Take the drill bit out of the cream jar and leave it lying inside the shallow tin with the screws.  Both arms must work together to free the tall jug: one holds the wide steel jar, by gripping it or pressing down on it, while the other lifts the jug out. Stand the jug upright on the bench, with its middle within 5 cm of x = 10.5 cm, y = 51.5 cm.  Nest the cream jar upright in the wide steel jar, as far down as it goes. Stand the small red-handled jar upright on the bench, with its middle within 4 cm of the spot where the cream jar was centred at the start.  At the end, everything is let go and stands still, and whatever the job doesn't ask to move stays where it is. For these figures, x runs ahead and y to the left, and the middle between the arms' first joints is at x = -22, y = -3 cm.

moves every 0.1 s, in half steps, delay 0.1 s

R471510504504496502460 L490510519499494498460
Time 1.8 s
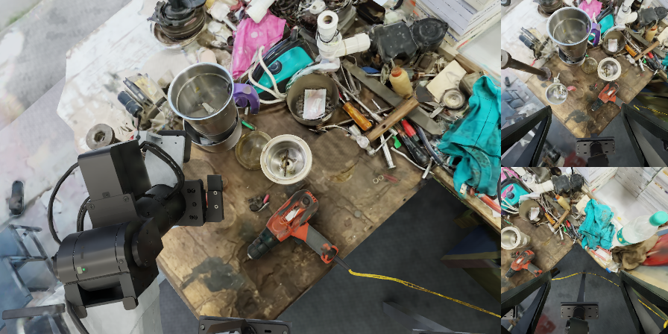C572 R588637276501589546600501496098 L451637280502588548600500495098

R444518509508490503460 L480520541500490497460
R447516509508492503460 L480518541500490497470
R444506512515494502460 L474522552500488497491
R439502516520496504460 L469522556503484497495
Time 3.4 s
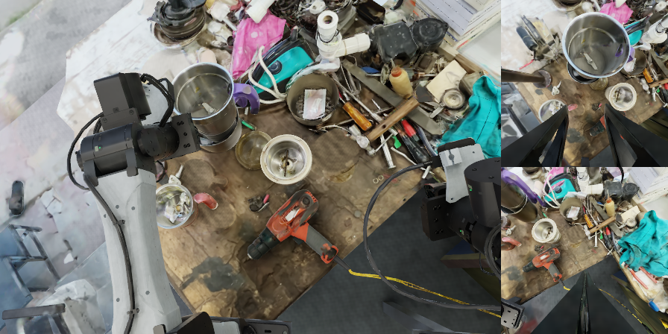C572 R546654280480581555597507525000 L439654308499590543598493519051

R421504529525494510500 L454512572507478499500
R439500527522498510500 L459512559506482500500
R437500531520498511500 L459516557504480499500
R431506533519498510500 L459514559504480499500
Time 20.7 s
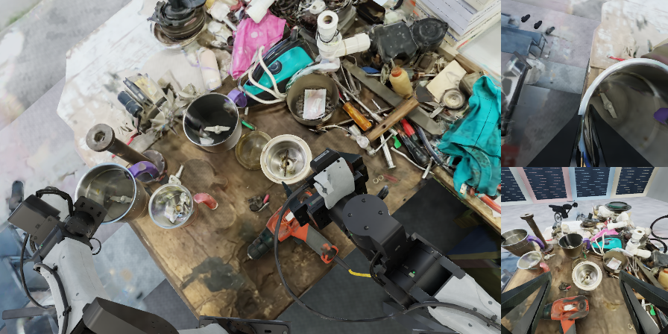C572 R497656291445538575581501559097 L370689276460584537558492581010

R503524495492500497500 L499536498493498492492
R503522495492500497500 L500538497493498492492
R502522493492500497500 L500538497493498492492
R502520493493500498500 L500532497495498494492
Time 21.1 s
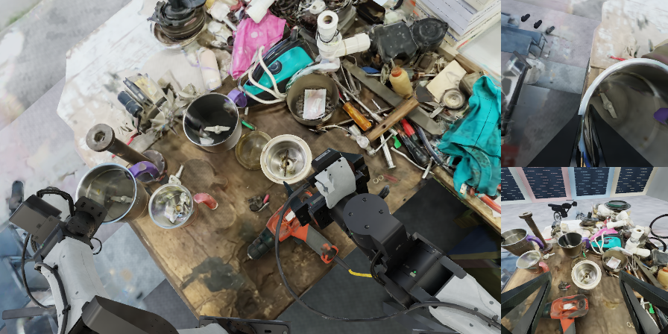C572 R498656291445539574581501559097 L370690276461584537558492581010

R502516496 L502518499
R500510497 L502510499
L502510499
L503510497
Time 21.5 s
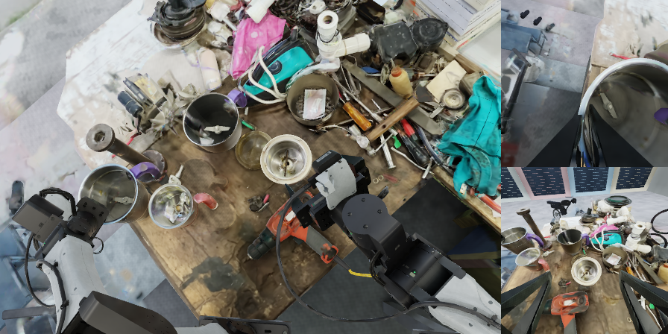C572 R498659290446541574581502558097 L370692276461585536557492582010

L503510497
L503510497
L503510497
L502510499
L502508499
L502508499
L502508499497500497526
L502508499497500497526
L505508496497502497520
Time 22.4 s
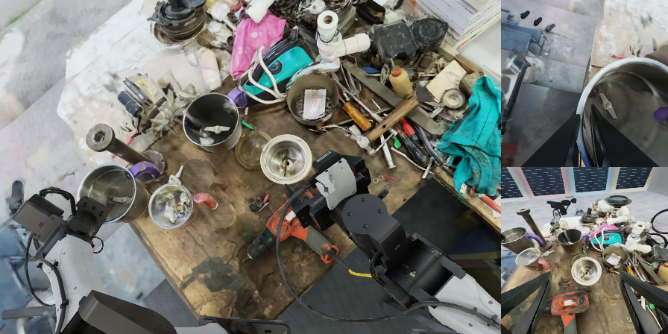C572 R498659290446541574581502558097 L369693277461584536557491582033

L508500491
L506496489
L506496489
R527498492497504497500 L514468485
R555498484496506495500 L520440483
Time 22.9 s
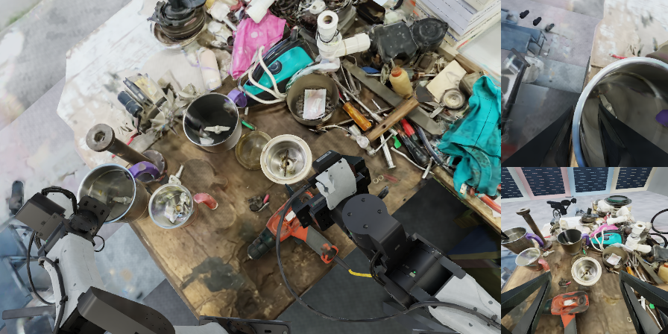C572 R499659290446541574581502558097 L369694277461585536557491582034

R557498483496506495500 L517436486
R567494479493508495500 L524416487500502503487
R570500474492506494500 L534412487498504501488
R584508469486508491500 L545410485497506500493
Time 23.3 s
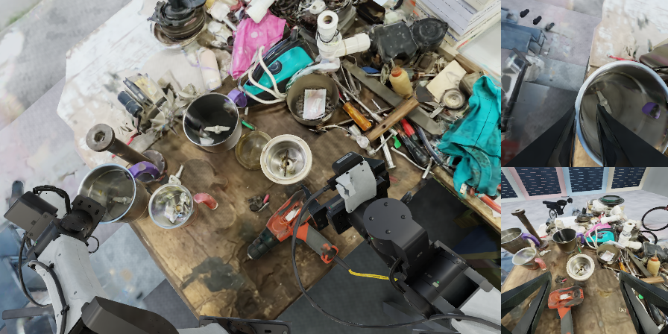C572 R507657288450542576584502554097 L371686276462585536557491582026

R567512474489506491500 L538426486
R564510470489504491500 L558450497496512501500
R567518468486504491500 L576472505493518498500
R583518465485506489500 L596482512490524498500
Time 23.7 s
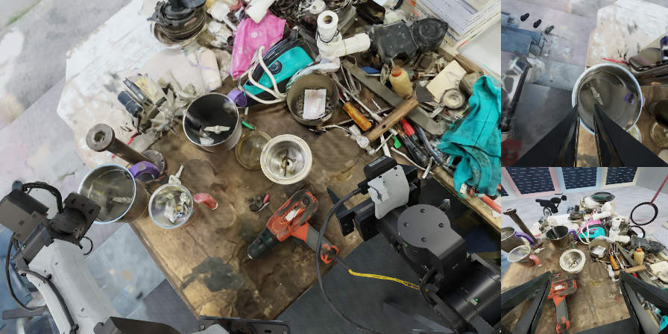C572 R519655286455545577587502549097 L376676276462585537559491580022

R564512470488502489500 L579492503490520498500
R563514469488502489500 L580502497490520498500
R566520466485500489500 L581508499489520499500
R581518462484502488500 L593508504489522499500
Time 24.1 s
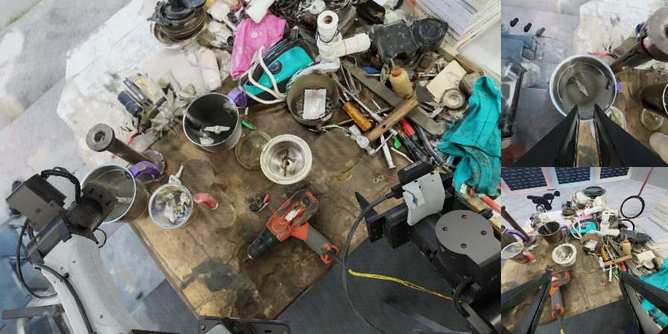C572 R533654282461550578590502543097 L388674281468585540569492572022

R561516466488500489500 L576504503490518501500
R556516464487498488500 L572504498490518501500
R559518464485498489500 L573508495489516502500
R576514463485502489500 L585512497487520501500
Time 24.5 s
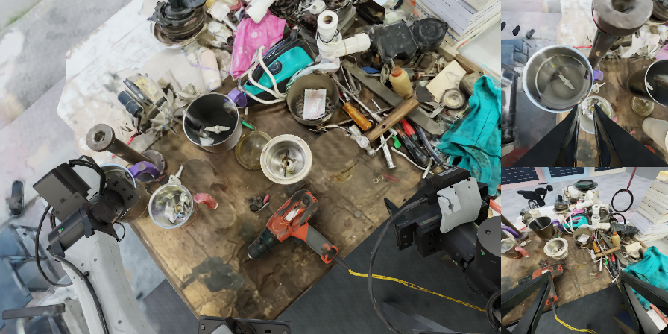C572 R543655279466554577592501539097 L399673285473586543576492564022

R555506466488498492500 L570510495489516502500
R551502464489496494500 L567510495491514502500
R555498466489496494500 L569514493490514504500
R570488465491498492500 L580518497489516502500
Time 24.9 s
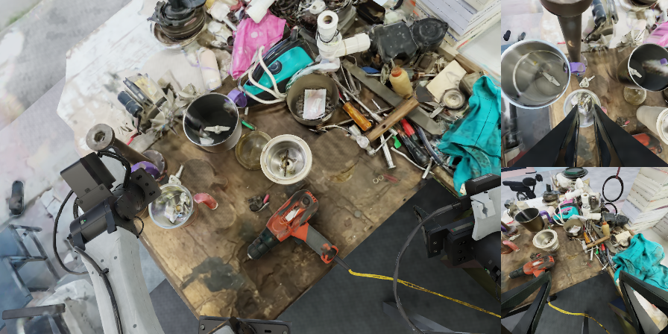C572 R555657276473560575594501533097 L411674289478587544583494555022

R546480471495494494500 L564514495491512502500
R512482477499488496500 L560514493491510502500
R487488482499484498500 L563516493490510504500
R485488486500486500500 L575518498490514504500
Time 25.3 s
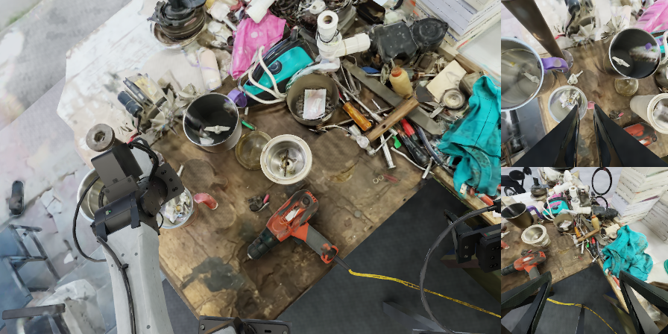C572 R565657273478563574596499529097 L423675292482588544589495545022

R486484491502490499500 L560516493491510502500
R489484494503492500500 L556520491490508504500
R492482494503492500500 L557520493490510504500
R493484495503494500500 L571524499490514504500
